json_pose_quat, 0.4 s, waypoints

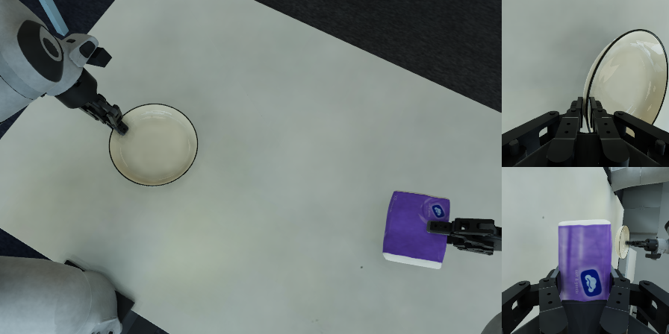R 446 -276 148, -24 86 -46, -11 44 89, 48. L 341 375 101, 1 -44 -90, 2 -90 44, 8. Camera 145 -58 924, 29 17 -94, 50 -87 0
{"right": {"position": [0.446, -0.276, 0.148], "rotation": [0.075, 0.112, -0.846, -0.516], "gripper": 0.048}, "left": {"position": [0.341, 0.375, 0.101], "rotation": [0.225, 0.974, 0.012, 0.005], "gripper": 0.008}}

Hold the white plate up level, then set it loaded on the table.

{"right": {"position": [0.418, -0.217, 0.209], "rotation": [0.060, 0.095, -0.852, -0.512], "gripper": 0.009}, "left": {"position": [0.316, 0.303, 0.113], "rotation": [0.225, 0.974, 0.026, 0.003], "gripper": 0.000}}
